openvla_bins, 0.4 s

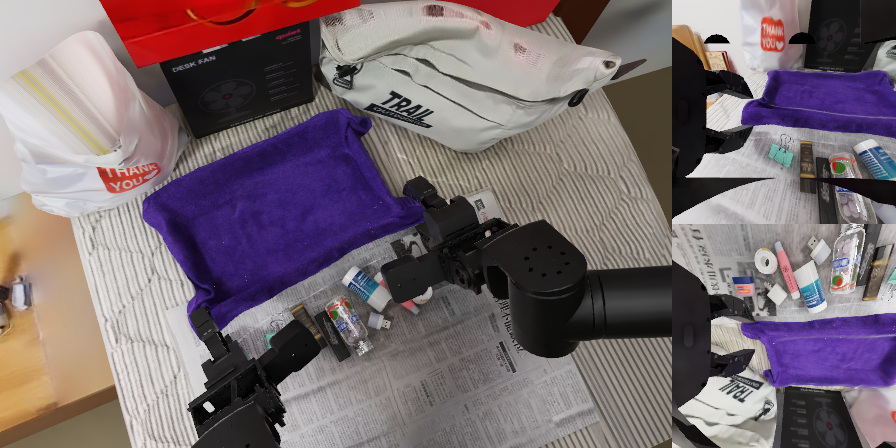R 131 -25 954, -21 -24 95, -36 -88 -30, 57. L -186 157 903, -40 -29 87, 44 77 46, 56. Camera 961, -1 -29 -96

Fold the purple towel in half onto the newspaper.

135 135 117 140 120 126 137 133 135 116 129 128 132 136
